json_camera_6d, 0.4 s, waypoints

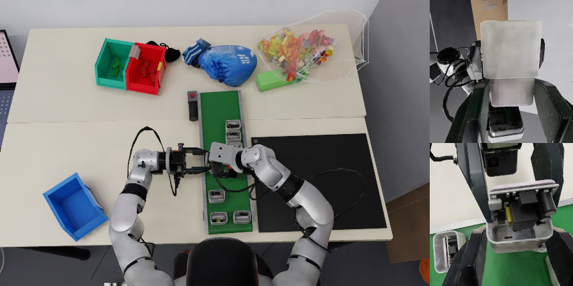R 1 58 933, -66 14 74, 15 -94 31, 47. L -19 48 909, 100 0 0, 1 -94 33, 36. Camera 1008, -1 -39 -92
{"right": {"position": [0.001, 0.058, 0.933], "rotation": [-0.736, -0.313, -0.601, 0.147, -0.940, 0.309], "gripper": 0.047}, "left": {"position": [-0.019, 0.048, 0.909], "rotation": [0.002, 0.332, 0.943, 0.005, -0.943, 0.332], "gripper": 0.036}}

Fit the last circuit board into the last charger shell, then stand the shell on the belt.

{"right": {"position": [0.001, 0.058, 0.933], "rotation": [-0.736, -0.314, -0.600, 0.149, -0.939, 0.310], "gripper": 0.032}, "left": {"position": [-0.020, 0.048, 0.909], "rotation": [0.001, 0.332, 0.943, 0.006, -0.943, 0.332], "gripper": 0.025}}
